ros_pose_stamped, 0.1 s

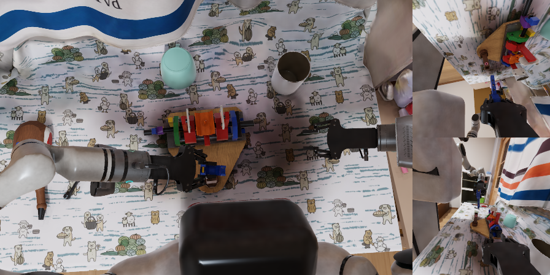R 256 -213 148, 11 92 -37, 98 -5 17, 31. L 195 18 223, -3 -85 -53, 98 -12 13, 20. Camera 109 28 964, 20 -1 -98, -7 -100 0
right_pose: {position: {x: 0.2560, y: -0.2132, z: 0.1478}, orientation: {x: -0.567, y: -0.603, z: -0.450, w: 0.333}}
right_gripper: {position: 0.0309}
left_pose: {position: {x: 0.1952, y: 0.0178, z: 0.2230}, orientation: {x: 0.676, y: 0.555, z: -0.322, w: 0.363}}
left_gripper: {position: 0.0198}

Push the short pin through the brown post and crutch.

right_pose: {position: {x: 0.2560, y: -0.2131, z: 0.1478}, orientation: {x: -0.567, y: -0.603, z: -0.450, w: 0.333}}
right_gripper: {position: 0.0304}
left_pose: {position: {x: 0.1926, y: 0.0187, z: 0.2023}, orientation: {x: 0.613, y: 0.611, z: -0.348, w: 0.359}}
left_gripper: {position: 0.0000}
